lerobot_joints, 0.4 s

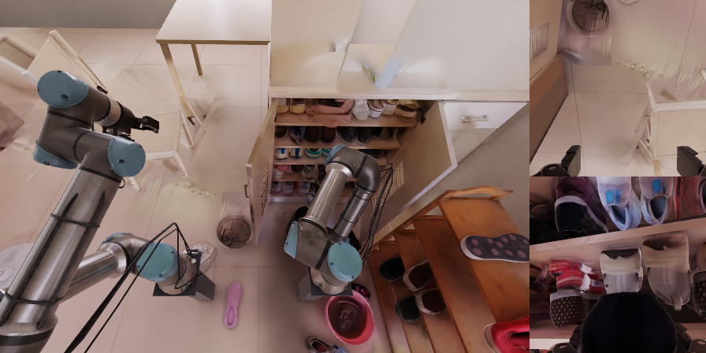R joints 60 -4 126 -285 -77 -3, 522 -385 150, 92 -27 -29, 28 96 0, 78. L joints 73 -127 111 -103 -83 -17, 371 368 697, 50 -2 -87, -3 100 -3, 87. Camera -181 -34 1244, 56 -1 -83, 0 -100 1
{"right_j1.pos": 60.2, "right_j2.pos": -3.9, "right_j3.pos": 126.1, "right_j4.pos": -285.2, "right_j5.pos": -77.2, "right_j6.pos": -3.4, "right_grip.pos": 89, "left_j1.pos": 73.0, "left_j2.pos": -127.1, "left_j3.pos": 111.3, "left_j4.pos": -103.5, "left_j5.pos": -82.6, "left_j6.pos": -16.7, "left_grip.pos": 100}

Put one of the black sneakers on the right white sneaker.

{"right_j1.pos": 57.8, "right_j2.pos": -4.9, "right_j3.pos": 111.0, "right_j4.pos": -273.3, "right_j5.pos": -68.5, "right_j6.pos": -4.7, "right_grip.pos": 43, "left_j1.pos": 73.0, "left_j2.pos": -127.1, "left_j3.pos": 111.3, "left_j4.pos": -103.5, "left_j5.pos": -82.6, "left_j6.pos": -16.7, "left_grip.pos": 100}
